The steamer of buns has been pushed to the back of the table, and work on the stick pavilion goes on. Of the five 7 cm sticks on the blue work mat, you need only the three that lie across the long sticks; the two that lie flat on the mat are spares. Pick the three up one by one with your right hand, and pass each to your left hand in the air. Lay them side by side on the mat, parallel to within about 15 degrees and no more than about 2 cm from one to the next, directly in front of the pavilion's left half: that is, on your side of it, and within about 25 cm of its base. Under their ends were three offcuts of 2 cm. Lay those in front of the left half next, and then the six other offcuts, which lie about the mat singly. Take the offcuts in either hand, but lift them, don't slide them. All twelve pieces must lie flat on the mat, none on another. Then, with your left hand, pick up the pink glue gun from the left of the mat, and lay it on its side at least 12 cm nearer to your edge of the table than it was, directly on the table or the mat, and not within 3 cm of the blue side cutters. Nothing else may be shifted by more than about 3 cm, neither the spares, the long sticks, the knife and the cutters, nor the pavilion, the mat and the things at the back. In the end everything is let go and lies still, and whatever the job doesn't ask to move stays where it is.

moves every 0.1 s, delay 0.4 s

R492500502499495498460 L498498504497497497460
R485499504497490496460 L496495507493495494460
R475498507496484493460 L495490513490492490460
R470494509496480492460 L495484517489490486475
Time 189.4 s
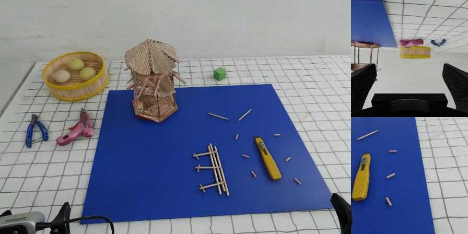C549 R588605290499542591600503500100 L433607287491543590401502489100

R467491511497478491465 L497484520489488484488
R467492512497478491483 L499486521488487484500
R468493512497478491500 L501489520487486484500
R468494512497478491500 L503492519485487485500
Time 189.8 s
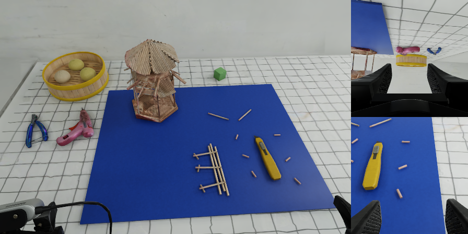C549 R581607290488549586599498515035 L431607289488556582402507481044

R467495511497479491500 L504495518485487486500
R478495509499486494500 L504497513490492491500
R490494507501491498500 L504499507495495494500
R487496508499488498500 L506499509493494492500
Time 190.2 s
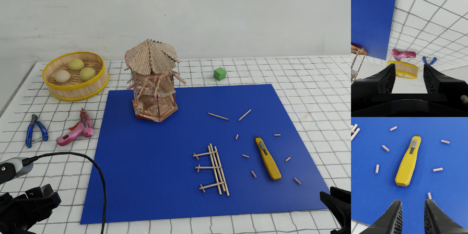C549 R571607293472557577591490540018 L431604295488570570409520464041

R482498509497485496500 L510500513489491488500
R483497509498485497500 L509498512491493490500
R479499508497482496500 L512500513490492489500
R474501509496479494500 L515502514487491488500
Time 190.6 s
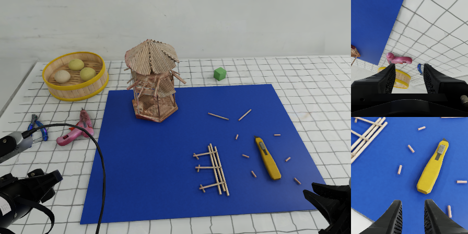C549 R565607294466561572584486552018 L431603298488577563413523456041

R471503509495477492500 L519504517485488485500
R470505508494477491500 L523505517485487484500
R469506507494476492500 L525507517484487484500
R469508507494476492500 L528508517484488484500
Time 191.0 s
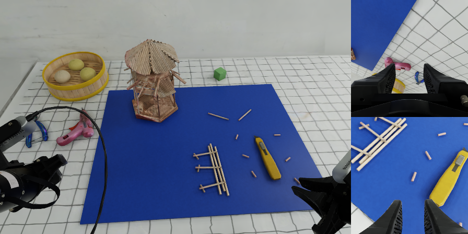C549 R559607297457565563574485566018 L433604302492585552420526446041

R470510506494475491500 L530510517484488484500
R471511506494475490500 L529510514485489486500
R472512506494475490500 L527509512487490487500
R472512506494475490500 L519505507492494492500
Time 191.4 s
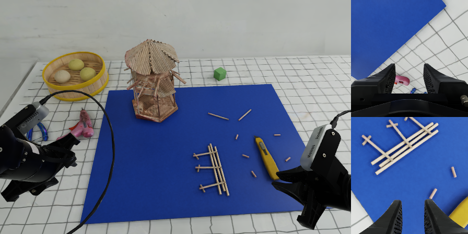C549 R550608300451573547556485582018 L439606308500594535433526431041

R473513506493475490500 L511502503496497495500
R473514505493475490500 L507500501498499498500
R475514505493476491500 L505499501
R483510502495483494500 L504499501
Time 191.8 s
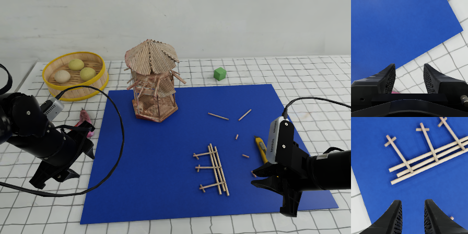C549 R541612303449581528531487594018 L447610312510597521445523420041

R486509502495486494500 L504499501
R487509501496486494500 L503499501
R487509502496486495500 L502499501
R489508501496488495500
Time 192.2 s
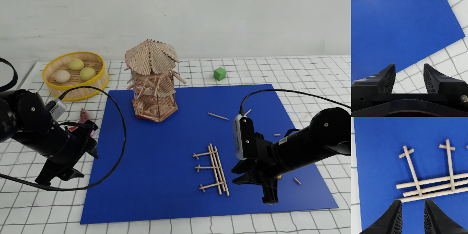C549 R531617306453588507503493600018 L449610313512597519447523418041

R491507500496490496500
R493506500497491496500
R494506500497492497500
R494506500497492497500
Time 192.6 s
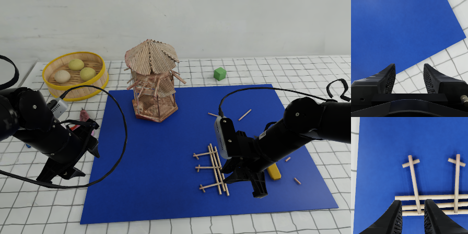C549 R527619308456590498490497599018 L449610313512597519447523418041

R494506500498492497500
R496504499498493497500
R498503498499495498500
R500501498499497499500
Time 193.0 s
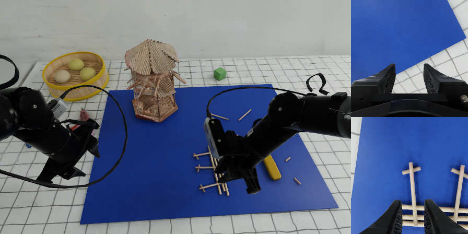C549 R524621309459591493482500598018 L449610313513597519447523418041

R500501498
R500501498
R501501498
hold
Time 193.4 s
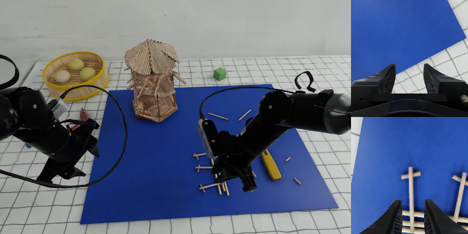C549 R523622309461592490479501598018 L449610313513597519447523418041

hold
hold
hold
R498505500
R496510500
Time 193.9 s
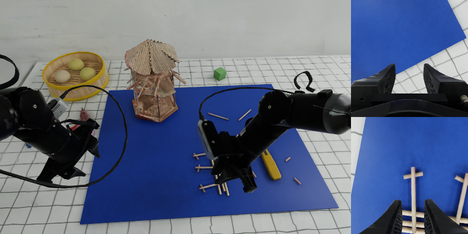C549 R523622308462592489477502597018 L449610313513597519447523418041

R494519500
R493525501
R495523501
R497518501
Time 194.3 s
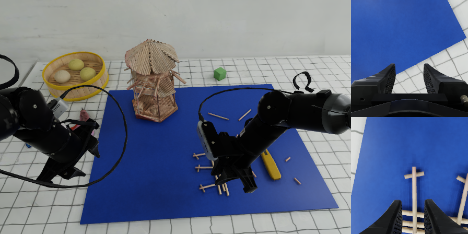C549 R523623308462592488476503597018 L449610313513597519447523418041

R498509501
R498504501
R499502501
R499502500
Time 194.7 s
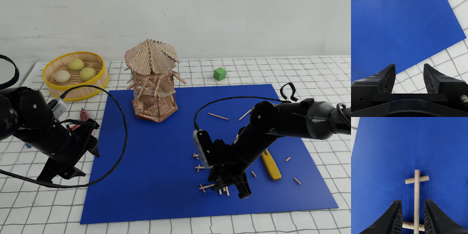C549 R522629308463592487475504597018 L449610313513597519447523418041

R499502500
hold
hold
hold
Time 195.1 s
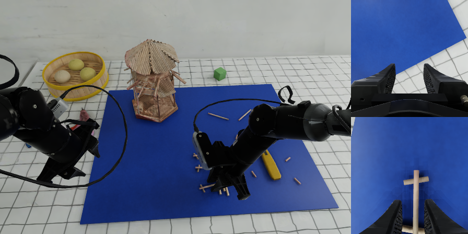C549 R522631308463592487475503597018 L449610313513597519447523418041

R500500500500500499482
R500500500500500499482
hold
hold
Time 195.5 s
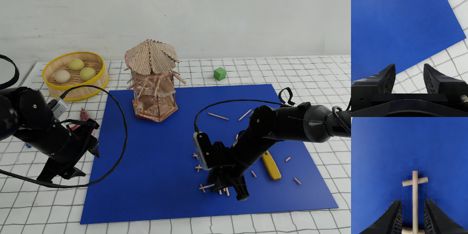C549 R522631308462592488476503597018 L449610313513597519447523418041

hold
hold
R500492501
R500484501
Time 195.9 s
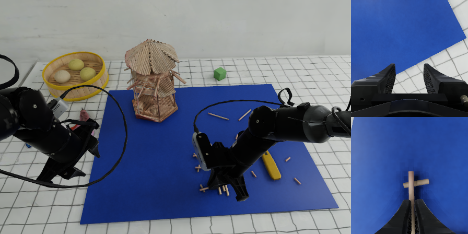C549 R521631307462592488477503597003 L449610313513597519447523418041

R500476501
R500469499
R500476498
R500485498
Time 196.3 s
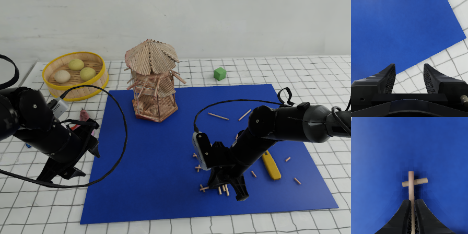C549 R522631308463592489477503597003 L449610313513597519447523418041

R500492498
R500493498
R500493499
R500493499
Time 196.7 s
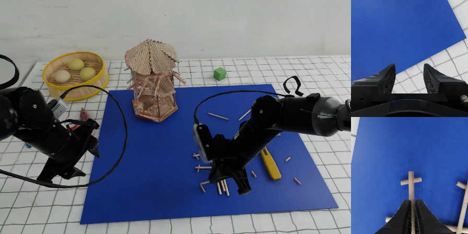C549 R522625309463592489477503597003 L449610313513597519447523418041

R500495499
R500497500
hold
hold
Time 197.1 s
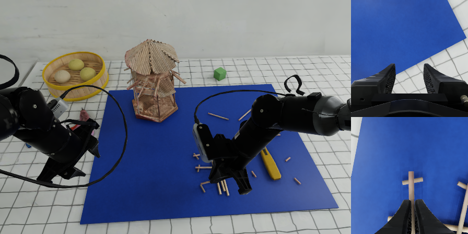C549 R522624308463592489477503597003 L449610313513597519447523418041

hold
hold
R494498506500504500498 L508501502498497498500
R488496512500509500498 L517501504495495497500
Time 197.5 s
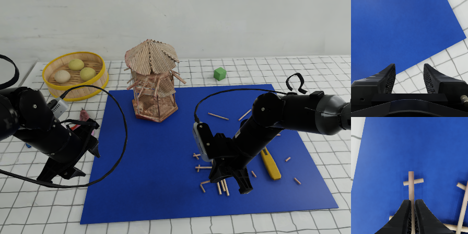C549 R521623308463592489477503597003 L449610313513597519447523418041

R480495520500515500498 L528501506492492494500
R475497525499519500498 L535501507490491492500
R473499528499521500498 L538502507489490491500
R473499530500522500498 L539502507488489491500
R478500526500519499498 L540502507488489491500
R482501521500515499498 L540501507489489491500
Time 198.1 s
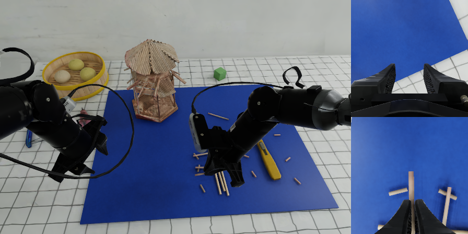C549 R517620312461592493486502599003 L455610315515598514453520414041

R490504513500509499498 L540501507489490490500
R495506507500504500498 L540501507490490489500
R498507503 L540501507490491489500
R498506503 L537501506491491490500
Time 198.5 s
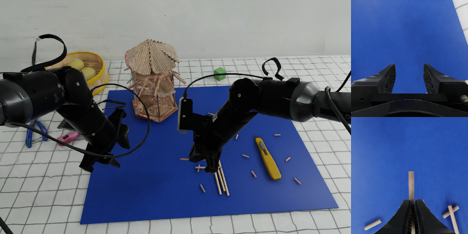C549 R509618320461592501508503600003 L468611319524597505465513407041

R498506503 L527501504493493493500
R498506503 L522500503494495494500
R498505503 L519500503495496494500
R498502502 L518500502496496494500
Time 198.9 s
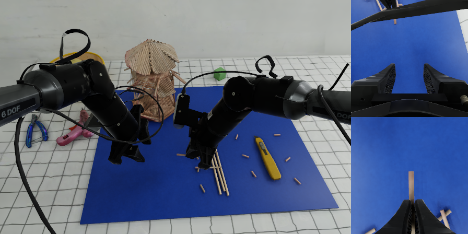C549 R508618322462592502513503599003 L481612322535594498476507403041

L516500502497496495500
L514500501497497496500
L510499502498498497500
L509499502499498498500
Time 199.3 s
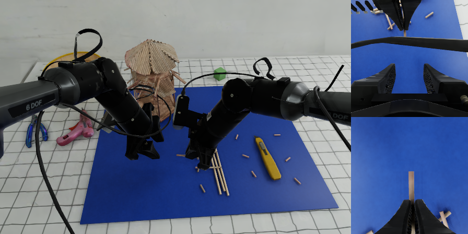C549 R507619323462592503514503599003 L488613324542591495482502402041

L509499502498498498500
L510499502498497497500
L509500501498497497500
L506500500499498498500
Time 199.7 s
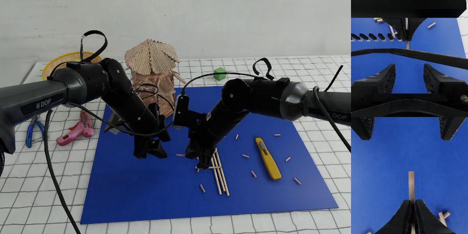C549 R507619323462592503514503599003 L493613324546589493485500401041

L504499500
L503499501
L502499501
L502499501
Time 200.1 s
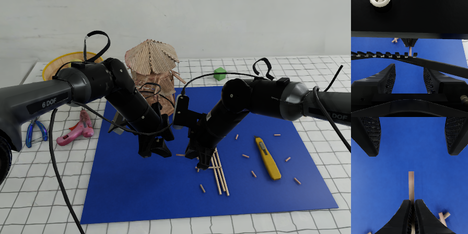C549 R507619323462592503514503599003 L495613325548587492487499401041

L501500501
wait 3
L503504500500500500483
L506509499500500500483
L507513498499500500492
L507514497
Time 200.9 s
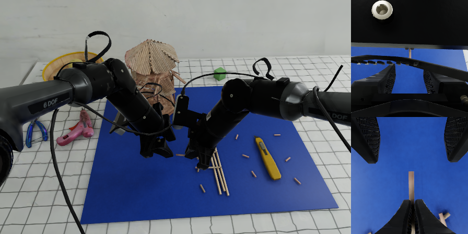C549 R507619323462592503514503599003 L496613325548587492487498401041

L506514497
L505512497
L504511497
L502509497
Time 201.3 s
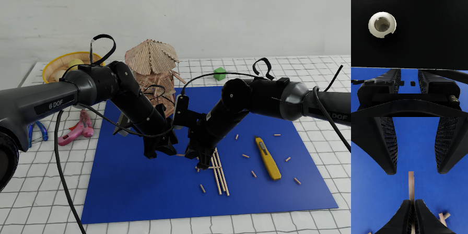C549 R507619323462592503514503599003 L498615325549587493488499401025

L502509497
L502510497
L502509497
L501507497
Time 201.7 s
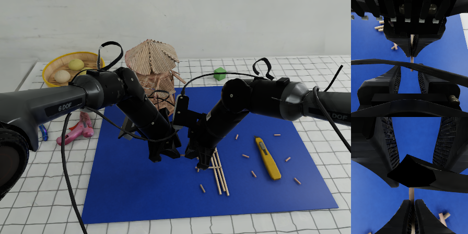C549 R507619323462592503514503599003 L500618325549587493488498401025

L499504497
L499503497
L499503497
L499503498
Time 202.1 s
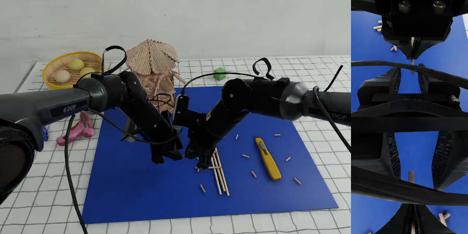C549 R507619323462592503514503599003 L501620325549587493489498401025

L499502499
hold
hold
L500500500500500500475
